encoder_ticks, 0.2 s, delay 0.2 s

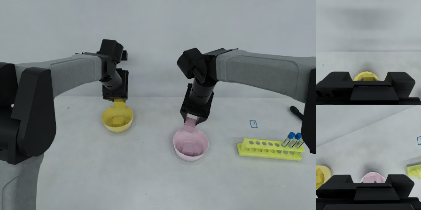R joints 30 128 107 -52 10 49, 410 -63 100, 33 -1 -94, -33 -94 -10, 31. L joints -14 125 102 -30 -6 -11, 520 187 94, 60 -4 -80, -2 -100 3, 31. Camera -18 55 586, 72 -2 -69, -1 -100 1
2387,3503,3264,1452,2163,2602,31,1892,3475,3213,1703,1979,1923,31

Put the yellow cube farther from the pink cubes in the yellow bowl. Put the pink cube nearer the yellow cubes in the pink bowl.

2389,3493,3257,1444,2169,2613,0,1893,3465,3212,1701,1972,1923,0
